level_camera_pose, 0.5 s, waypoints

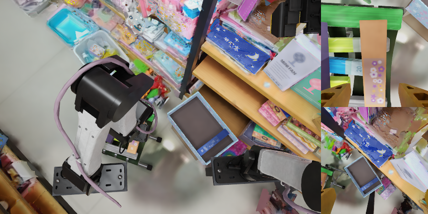R 289 396 293, -1 89 45, 100 -1 4, 94. L -93 857 165, 5 98 20, 97 0 -26, 51. Camera 704, 0 96 28, 100 0 0
R572599323499589545600499504094 L477714291505598520597500474051

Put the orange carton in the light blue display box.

L476725292505598520597501474051
